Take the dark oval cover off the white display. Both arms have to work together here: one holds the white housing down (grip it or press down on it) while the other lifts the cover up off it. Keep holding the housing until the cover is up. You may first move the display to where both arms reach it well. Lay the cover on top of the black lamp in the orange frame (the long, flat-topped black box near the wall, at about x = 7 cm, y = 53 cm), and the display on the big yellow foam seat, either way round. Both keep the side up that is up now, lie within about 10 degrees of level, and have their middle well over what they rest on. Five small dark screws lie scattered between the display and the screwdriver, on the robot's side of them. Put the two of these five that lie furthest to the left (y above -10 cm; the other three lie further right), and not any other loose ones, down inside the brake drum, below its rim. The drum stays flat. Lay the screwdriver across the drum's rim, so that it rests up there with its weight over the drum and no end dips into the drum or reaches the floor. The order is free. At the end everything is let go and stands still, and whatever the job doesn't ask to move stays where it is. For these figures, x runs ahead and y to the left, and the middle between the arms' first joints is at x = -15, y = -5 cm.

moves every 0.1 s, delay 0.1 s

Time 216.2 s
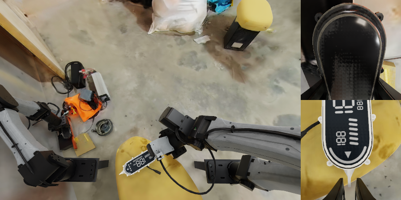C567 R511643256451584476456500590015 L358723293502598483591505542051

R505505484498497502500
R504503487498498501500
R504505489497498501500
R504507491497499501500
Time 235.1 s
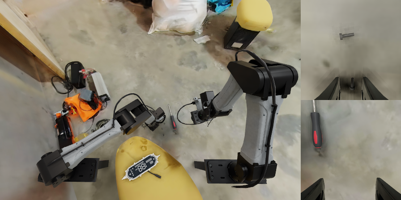C567 R571695304499599515598499518057 L503748303508600505566499425025

L498505498
L498505498
L498505498
L498505498
L498505498
L498505498
L498505498500500500495
L498505498500500500495
L498505498500500500491
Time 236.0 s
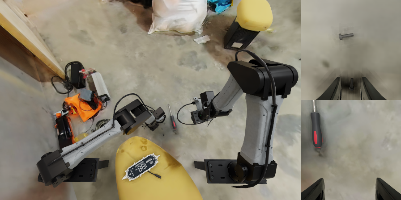C567 R571695304499599515598499518057 L503748303508600505566499425022

L497505497500500501491
L497504496499500501492
L497504496499500501494
L497504496499500501495
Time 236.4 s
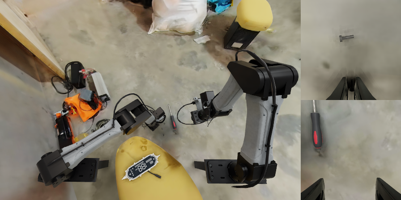C567 R571695304499599515598499518057 L504748303508600505566499425009

L497504497499500501495
L497504497
L497504497
L497504497
L497504497500500501506
L497504497
